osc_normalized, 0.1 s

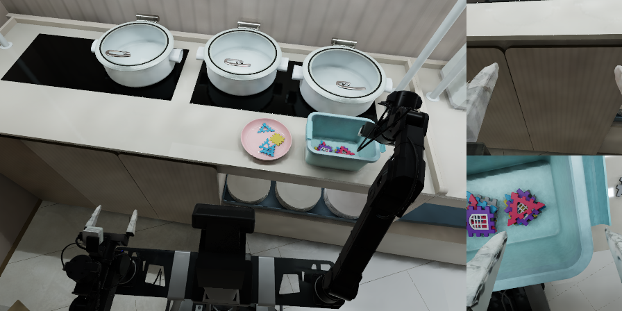R 429 -452 166, 45 -13 -88, -30 -96 -1, 85. L 134 330 112, 100 -1 -6, -1 -100 -6, 99. Camera -120 -27 894, 52 3 -85, 8 -100 1

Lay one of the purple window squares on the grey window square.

[0.023, 0.103, -0.058, 0.011, 0.028, 0.044, -1.00, 0.000, 0.000, 0.000, 0.000, 0.000, 0.000, -1.00]
